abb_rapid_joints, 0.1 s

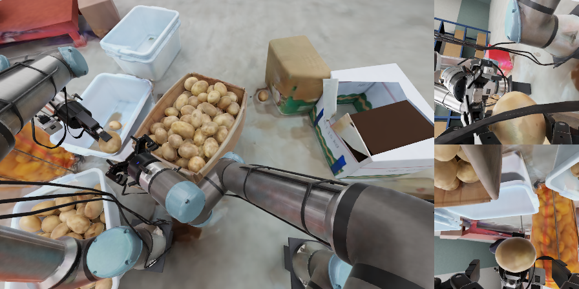R joints 145 -70 119 -211 -85 -2, 265 346 468, 47 83 -31, -87 49 -1, 88. L joints 113 -75 97 -44 -126 67, 293 403 451, -47 -83 -31, 0 35 -94, 63. Camera 82 17 933, 44 8 -90, 11 -99 -4
T_ROB_R: MoveAbsJ [144.9,-69.8,119.4,-211.4,-84.8,-2.4], vmax, fine, tool0;
T_ROB_R: g_MoveTo 87.6;
T_ROB_L: MoveAbsJ [112.7,-75.3,96.9,-43.6,-125.7,67.3], vmax, fine, tool0;
T_ROB_L: g_MoveTo 62.6;

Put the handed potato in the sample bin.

T_ROB_R: MoveAbsJ [132.4,-83.0,126.1,-195.3,-69.4,-19.9], vmax, fine, tool0;
T_ROB_L: MoveAbsJ [117.3,-66.1,81.4,-44.7,-119.6,63.7], vmax, fine, tool0;
T_ROB_L: g_MoveTo 22.1;
